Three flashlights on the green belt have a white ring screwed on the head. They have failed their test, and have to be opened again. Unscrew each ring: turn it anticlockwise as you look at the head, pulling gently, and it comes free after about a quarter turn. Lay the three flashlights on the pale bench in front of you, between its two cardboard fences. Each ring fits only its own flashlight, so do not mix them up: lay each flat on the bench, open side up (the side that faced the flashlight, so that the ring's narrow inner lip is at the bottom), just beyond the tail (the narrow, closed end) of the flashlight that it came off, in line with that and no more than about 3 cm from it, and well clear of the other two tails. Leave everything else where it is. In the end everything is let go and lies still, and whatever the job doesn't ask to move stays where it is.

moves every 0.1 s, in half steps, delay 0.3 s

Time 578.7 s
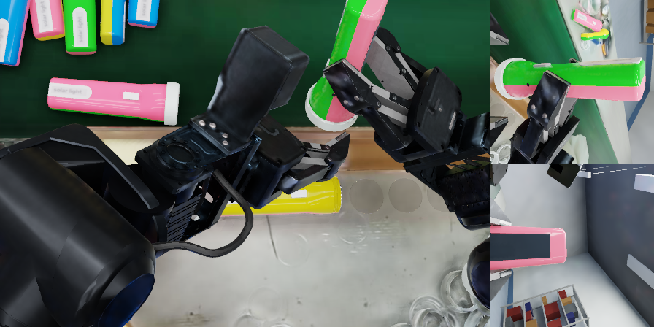C573 R548639313418467547542524588043e634640215 L545653300569553549569473433073e462637212

L534528530
L540528534
L525516521
L519512515
L519514517
L521514515
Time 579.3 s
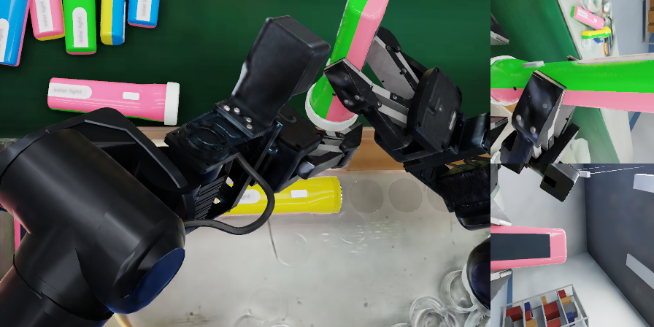C573 R548639313419467548542524588043e634640215 L550658305569554548568473432073e465638216

L513508511
L506502506502500500460
L502500504502500502460
L500502502500502502460
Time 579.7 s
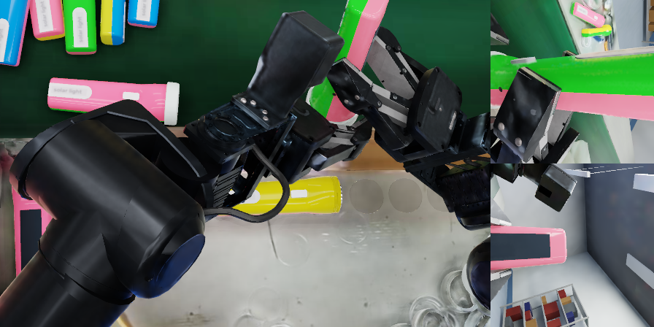C573 R548639313419467548542524588043e634640215 L554660307569554548568473432073e468639219

L500500502500502500460
L500500502500500500460
L500500500500500500460
R498500498500484504490 L502500498500516496490
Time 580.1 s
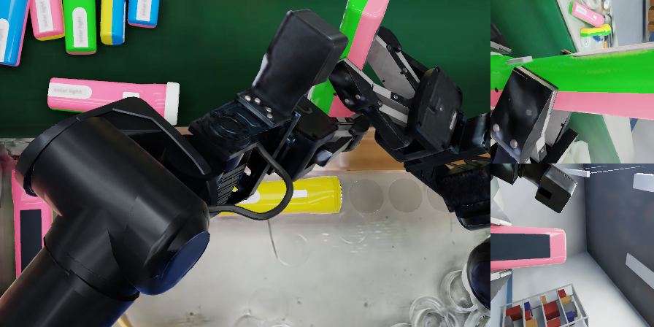C573 R548639313419467548542524588043e634640215 L554660308569554548568474432056e468639219

R498500498497468510490 L502500498503530490490
R498498502499464510490 L502498500505536490490
R496498502500464508490 L500500500505536490490
R498498502498464508490 L500500500505536490490
